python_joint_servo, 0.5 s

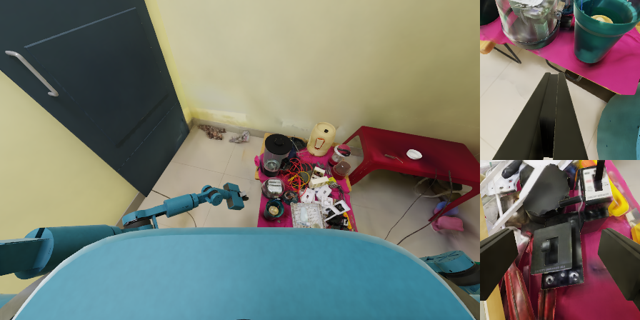R joints 113 -53 -32 54 -33 -53 -11, 304 -588 68, 65 -29 -71, -41 -91 0, 67. L joints -107 -99 153 -48 -38 26 36, 457 -32 176, 19 -64 -74, -96 -27 -1, 0. Torso joints 137. Base. Camera 64 2 1095, 60 0 -80, 0 -100 0
right.servo_j([1.969, -0.920, -0.561, 0.947, -0.583, -0.928, -0.191])
right.gripper.move(0.067)
left.servo_j([-1.876, -1.730, 2.678, -0.839, -0.661, 0.454, 0.620])
left.gripper.move(0.000)
torso.move(0.137)
base.move(0.000, 0.000, 0.000)

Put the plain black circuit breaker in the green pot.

right.servo_j([1.945, -0.993, -0.598, 0.787, -0.589, -0.867, -0.104])
right.gripper.move(0.060)
base.move(0.000, 0.000, 0.001)
